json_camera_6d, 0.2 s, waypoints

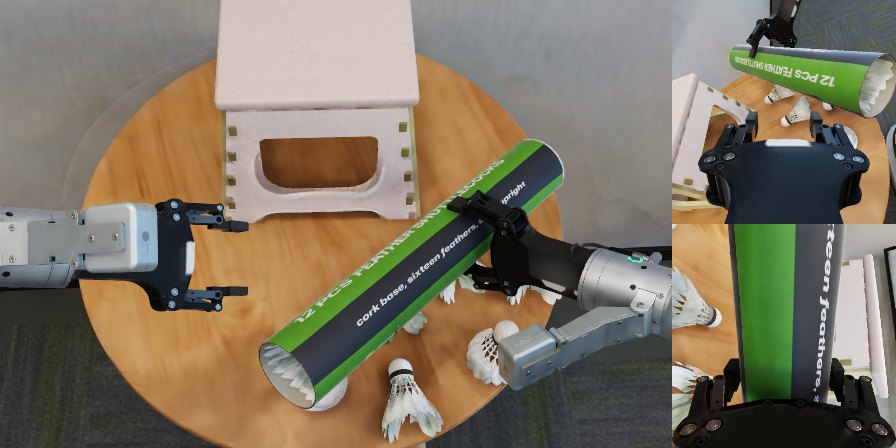R 132 14 814, -74 -26 62, -15 -83 -53, 67. L -93 29 683, 82 7 57, 0 99 -13, 48. Camera 859, -1 -50 -87
{"right": {"position": [0.132, 0.014, 0.814], "rotation": [-0.654, 0.488, -0.577, -0.154, -0.834, -0.530], "gripper": 0.067}, "left": {"position": [-0.093, 0.029, 0.683], "rotation": [0.575, -0.107, -0.811, 0.003, 0.992, -0.129], "gripper": 0.048}}

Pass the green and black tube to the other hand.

{"right": {"position": [0.092, 0.044, 0.785], "rotation": [-0.509, 0.606, -0.611, -0.283, -0.788, -0.546], "gripper": 0.027}, "left": {"position": [-0.093, 0.042, 0.678], "rotation": [0.490, 0.175, -0.854, -0.209, 0.975, 0.080], "gripper": 0.071}}
